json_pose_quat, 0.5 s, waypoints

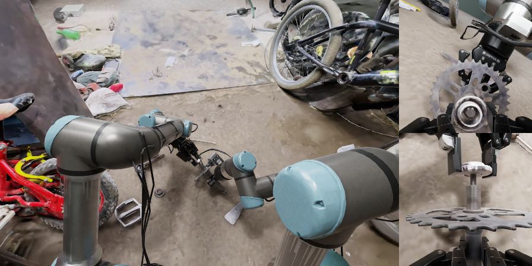R 420 -11 40, 31 31 -90, 70 -71 -1, 23. L 485 53 91, -63 -64 -44, -77 45 45, 48. Camera -69 79 925, 66 -4 -75, -7 -100 0
{"right": {"position": [0.420, -0.011, 0.040], "rotation": [0.089, -0.902, -0.368, -0.209], "gripper": 0.023}, "left": {"position": [0.485, 0.053, 0.091], "rotation": [0.524, 0.520, -0.670, 0.073], "gripper": 0.048}}

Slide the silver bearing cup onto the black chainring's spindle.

{"right": {"gripper": 0.000}, "left": {"position": [0.464, 0.031, 0.078], "rotation": [0.523, 0.519, -0.671, 0.075], "gripper": 0.008}}
